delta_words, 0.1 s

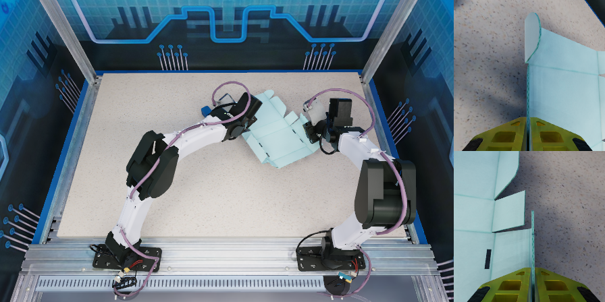R 279 836 585, -24 71 67, 86 -16 48, 2. L 47 838 612, 14 73 67, 75 -52 41, 2. Camera 940, 0 87 50, 100 0 0

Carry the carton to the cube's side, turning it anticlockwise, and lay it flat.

R right 2 up 4 away 4 tipaway 1 cw 1 close 2 L left 2 down 3 near 1 tipleft 1 close 2
